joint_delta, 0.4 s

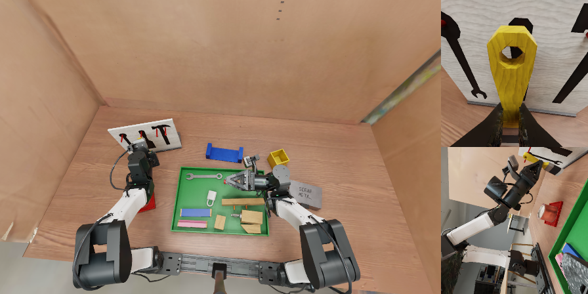R joints 14 96 39 55 -77 72, 291 -8 214, -3 100 -1, 25 0 -97, 96. L joints 10 86 39 24 -12 -4, 419 365 150, 84 36 -41, 39 -92 -1, 16. Camera 62 10 881, 48 3 -87, 8 -100 1

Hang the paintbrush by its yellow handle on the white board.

R500500500500500500501 L503526520508504503484
